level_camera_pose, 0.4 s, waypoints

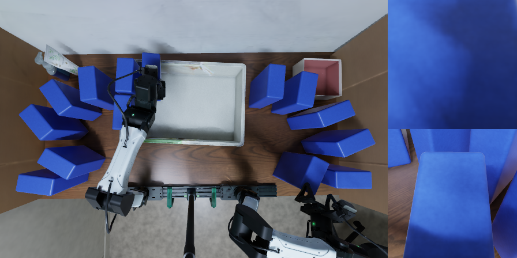R 470 602 -203, 37 53 76, 89 2 -45, 93. L -176 642 238, -13 64 76, 98 19 1, 68. Camera 867, 0 100 6, 100 0 0
R618650199537553576589502455093 L456661309487564576598519501068

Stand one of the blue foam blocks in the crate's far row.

L454665308488564576598520499055
